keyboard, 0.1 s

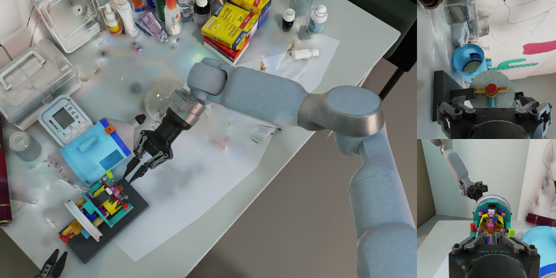R -186 1136 328, -65 35 -68, -72 0 69, 15. L -330 1162 168, 37 -5 93, 9 -99 -9, 101. Camera 1280, 0 94 35, 100 0 0

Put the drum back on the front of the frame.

R> a3 r6 w17 i4 e1 l4 z11
